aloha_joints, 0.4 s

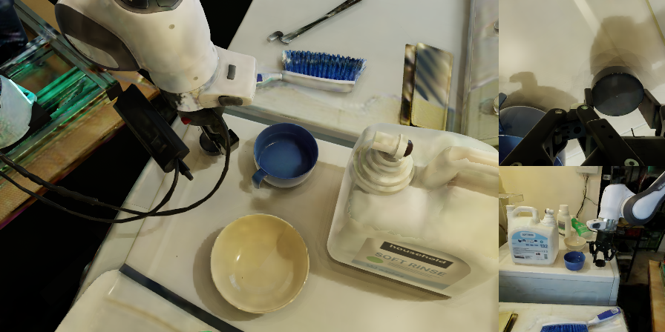R joints 15 -1 10 -140 13 145 -65, 445 230 115, 2 14 -99, -98 19 1, 49. Camera 729 2 715, -30 33 -89, 75 67 0
[0.267, -0.011, 0.175, -2.445, 0.222, 2.537, -1.129, 0.55]

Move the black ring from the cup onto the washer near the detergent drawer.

[0.267, 0.012, 0.176, -2.447, 0.250, 2.574, -1.166, 0.11]
